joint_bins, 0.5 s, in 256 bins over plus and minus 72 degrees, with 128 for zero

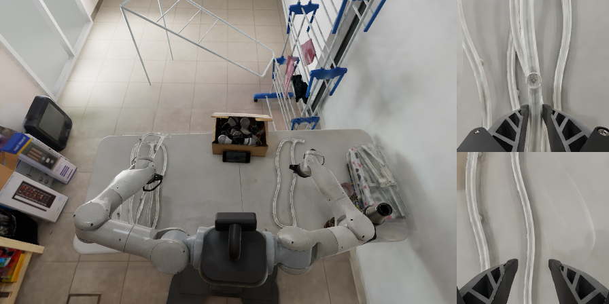R joints -48 -21 43 -98 136 51 -67, 435 -376 135, 25 -6 -97, -24 -97 0, 35. L joints 142 16 -119 -101 -123 49 36, 390 434 128, 19 17 -97, -1 -98 -17, 14. Camera -118 38 1333, 50 -2 -87, 0 -100 2

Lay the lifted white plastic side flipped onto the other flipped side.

128 128 128 128 128 128 128 111 119 115 126 119 138 135 119 0
